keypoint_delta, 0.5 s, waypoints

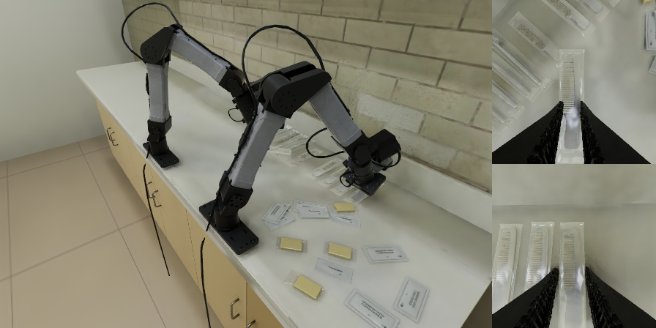R 379 547 678, 42 82 39, 61 5 -79, 42. L 71 481 834, 43 90 -11, -22 -1 -97, 27. Camera 562, 0 56 83, 100 0 0

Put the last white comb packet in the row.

R474389473494510495507504476 L655508464523500593460498574
